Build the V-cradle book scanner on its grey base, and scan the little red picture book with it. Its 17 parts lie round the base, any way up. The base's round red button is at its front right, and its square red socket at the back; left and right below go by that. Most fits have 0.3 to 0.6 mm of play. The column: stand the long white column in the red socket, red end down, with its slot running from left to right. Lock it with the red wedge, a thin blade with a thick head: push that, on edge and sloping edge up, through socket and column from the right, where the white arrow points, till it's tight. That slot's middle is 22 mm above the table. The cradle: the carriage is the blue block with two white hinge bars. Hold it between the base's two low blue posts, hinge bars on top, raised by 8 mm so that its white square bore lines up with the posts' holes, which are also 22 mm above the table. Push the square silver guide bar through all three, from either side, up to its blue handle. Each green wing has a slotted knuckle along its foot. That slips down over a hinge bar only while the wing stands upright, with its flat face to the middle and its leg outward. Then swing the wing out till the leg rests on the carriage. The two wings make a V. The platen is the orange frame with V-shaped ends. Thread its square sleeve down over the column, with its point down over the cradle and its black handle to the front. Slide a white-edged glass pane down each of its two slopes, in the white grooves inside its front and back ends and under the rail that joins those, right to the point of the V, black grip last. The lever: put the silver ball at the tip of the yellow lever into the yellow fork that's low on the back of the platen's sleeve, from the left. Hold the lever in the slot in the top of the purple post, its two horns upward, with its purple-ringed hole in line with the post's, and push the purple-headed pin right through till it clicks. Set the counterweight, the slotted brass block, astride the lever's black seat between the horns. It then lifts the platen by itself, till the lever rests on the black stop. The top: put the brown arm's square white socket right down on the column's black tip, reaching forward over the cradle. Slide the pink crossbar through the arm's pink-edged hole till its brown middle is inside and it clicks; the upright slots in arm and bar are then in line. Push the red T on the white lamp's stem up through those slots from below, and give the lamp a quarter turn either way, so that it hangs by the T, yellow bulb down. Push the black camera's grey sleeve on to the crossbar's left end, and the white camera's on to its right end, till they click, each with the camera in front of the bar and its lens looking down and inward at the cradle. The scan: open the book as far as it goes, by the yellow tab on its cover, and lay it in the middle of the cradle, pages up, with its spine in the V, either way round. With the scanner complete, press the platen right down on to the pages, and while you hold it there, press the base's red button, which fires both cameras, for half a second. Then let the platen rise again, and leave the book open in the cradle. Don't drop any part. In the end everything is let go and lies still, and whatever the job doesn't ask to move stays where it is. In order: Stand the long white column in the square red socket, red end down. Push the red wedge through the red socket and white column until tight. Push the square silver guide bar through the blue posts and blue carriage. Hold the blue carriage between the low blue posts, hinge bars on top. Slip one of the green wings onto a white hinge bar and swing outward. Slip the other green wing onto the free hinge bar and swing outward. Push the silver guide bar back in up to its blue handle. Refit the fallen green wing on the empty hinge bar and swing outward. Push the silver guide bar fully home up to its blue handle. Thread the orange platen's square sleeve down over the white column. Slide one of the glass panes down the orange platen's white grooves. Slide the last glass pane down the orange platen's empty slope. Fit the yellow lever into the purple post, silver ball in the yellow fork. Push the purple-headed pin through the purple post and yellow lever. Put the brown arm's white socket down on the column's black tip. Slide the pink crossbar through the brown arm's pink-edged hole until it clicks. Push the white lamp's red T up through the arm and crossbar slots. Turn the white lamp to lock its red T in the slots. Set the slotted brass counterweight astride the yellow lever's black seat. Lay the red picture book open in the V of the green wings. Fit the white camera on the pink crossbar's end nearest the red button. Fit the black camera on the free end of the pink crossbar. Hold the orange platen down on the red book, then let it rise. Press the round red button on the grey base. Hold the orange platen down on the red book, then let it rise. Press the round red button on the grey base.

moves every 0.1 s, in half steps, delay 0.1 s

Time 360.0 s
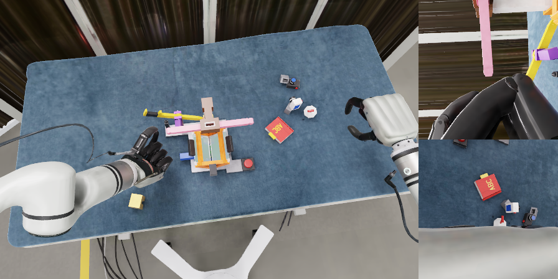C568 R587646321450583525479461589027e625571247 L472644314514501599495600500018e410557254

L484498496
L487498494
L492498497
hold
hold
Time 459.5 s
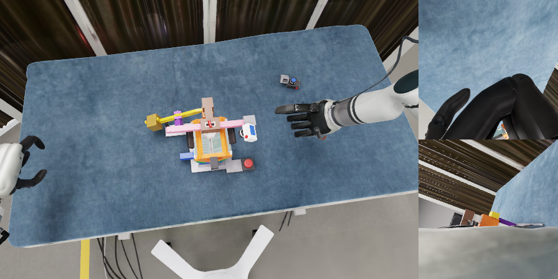C568 R546648329409507540523590537034e585543275 L408646297542583538497460592046e390568218

R529526544521482475500
R530526546521482475500
R532526547520484472500
R532530547518484472500
R529530544518482472500
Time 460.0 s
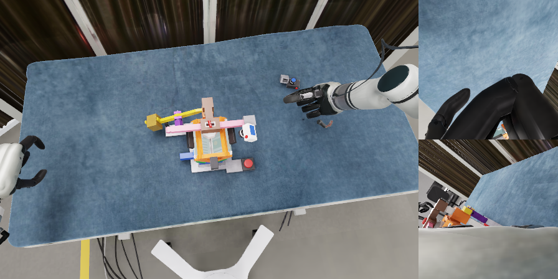C568 R554655341407523528535574557034e582548279 L408646297542583538497460592046e390568218

R529530544520482472500
R527530544520482472500
R527530542518484472500
R527530538518484470500
R523528537518482470500
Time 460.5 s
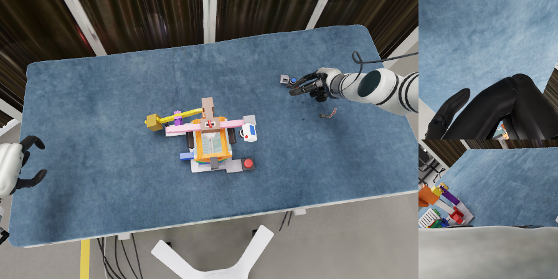C568 R562662352412543519541552575034e577556284 L408646297542583538497460592046e390568218

R519528537518480472500
R517528537518482472500e503542510
R520528535518482472500e507544509
R515524536519488478500
R516526532518484472500
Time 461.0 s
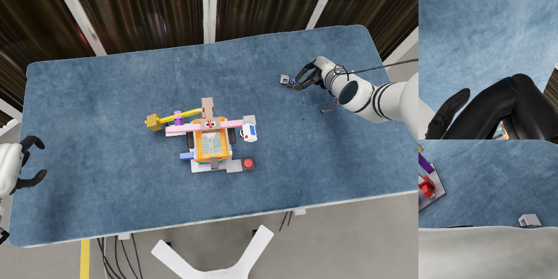C568 R567669362423562513538528588034e574565287 L408646297542583538497460592046e390568218

R514526528518482472500
R511524524515482476500e504546502
R508516515510490485500e508532501
R504512515509494489500
R504512515510490483500
